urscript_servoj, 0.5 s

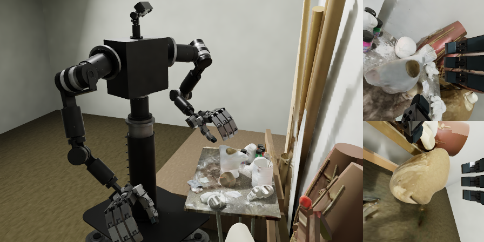R joints 105 -70 -124 -34 96 -93 -15, 525 -480 96, 62 16 -77, -17 98 8, 114, tips -112 -40 144, -161 -173 131, -137 -196 130, -110 -215 123. L joints -48 -92 -96 111 -144 -43 -4, 399 172 210, 46 8 -88, 88 7 47, 61, tips -109 58 136, -121 128 136, -96 147 136, -72 166 129. Torso joints 55. Base. Head 28 52. Camera 1299 -1174 895, -61 71 -34, 76 65 0
servoj([1.8346, -1.2181, -2.1661, -0.5853, 1.6680, -1.6225, -0.2628]) # right
rq_move(0) # right
set_thumb([-0.112, -0.040, 0.144]) # right
set_index([-0.161, -0.173, 0.131]) # right
set_middle([-0.137, -0.196, 0.130]) # right
set_ring([-0.110, -0.215, 0.123]) # right
servoj([-0.8455, -1.6078, -1.6787, 1.9346, -2.5099, -0.7457, -0.0724]) # left
rq_move(118) # left
set_thumb([-0.109, 0.058, 0.136]) # left
set_index([-0.121, 0.128, 0.136]) # left
set_middle([-0.096, 0.147, 0.136]) # left
set_ring([-0.072, 0.166, 0.129]) # left
set_torso([0.055])
set_base([0.000, 0.000, 0.0000])
set_head([0.4894, 0.9065])

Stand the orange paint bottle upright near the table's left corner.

servoj([-0.8447, -1.5609, -1.7761, 1.9154, -2.5272, -0.7949, -0.1826]) # left
rq_move(120) # left
set_middle([-0.095, 0.146, 0.136]) # left
set_ring([-0.071, 0.165, 0.129]) # left
set_base([0.000, 0.000, -0.0004])
set_head([0.4876, 0.9060])
